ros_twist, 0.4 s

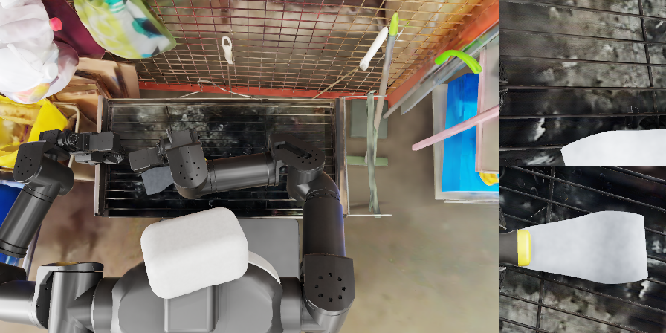R 309 87 97, -9 8 -99, 96 27 -7, 31. L 354 285 56, 0 -38 -92, -100 0 0, 3. Camera 147 -92 1361, 13 0 -99, 0 -100 0

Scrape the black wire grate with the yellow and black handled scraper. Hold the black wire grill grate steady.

right_twist: {linear: {x: -0.003, y: 0.007, z: 0.021}, angular: {x: 0.04, y: 0.03, z: 0.02}}
right_gripper: {position: 0.000}
left_twist: {linear: {x: 0.000, y: 0.000, z: 0.000}, angular: {x: 0.00, y: 0.00, z: 0.00}}
left_gripper: {position: 0.000}
